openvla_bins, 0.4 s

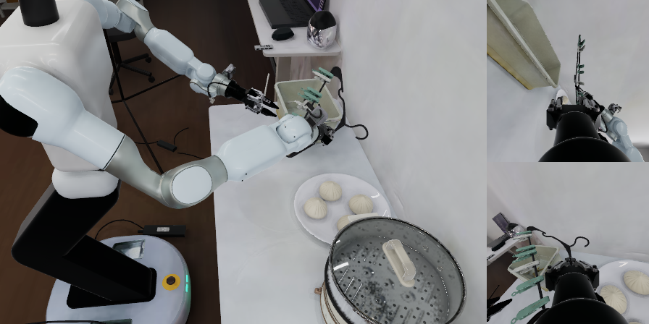R 302 -104 1253, 58 -9 81, 56 77 -31, 6. L 113 -181 1324, 87 46 -15, 6 -41 -91, 52. Camera 974, 0 -73 -69

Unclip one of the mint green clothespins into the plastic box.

128 128 128 128 128 128 0 114 154 106 128 127 129 128
